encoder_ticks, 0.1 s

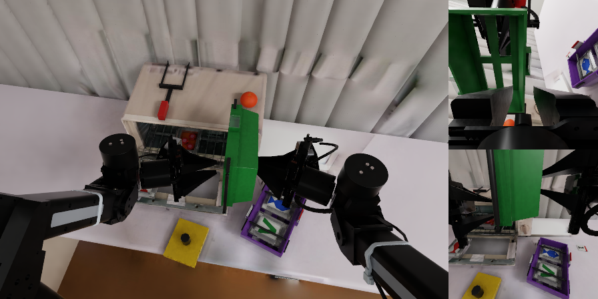R joints 10 88 39 44 -62 99, 336 -24 293, 31 95 -6, 25 -1 97, 16. L joints -5 96 37 44 68 -86, 344 68 238, 31 -94 -10, -26 1 -97, 29. Camera 47 -2 793, 53 8 -84, 14 -99 0
2160,3052,2497,2549,1348,3172,16,1991,3138,2463,2546,2826,1065,29

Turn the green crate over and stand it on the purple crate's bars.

2160,3052,2497,2549,1348,3172,0,1968,3156,2472,2570,2804,1051,30
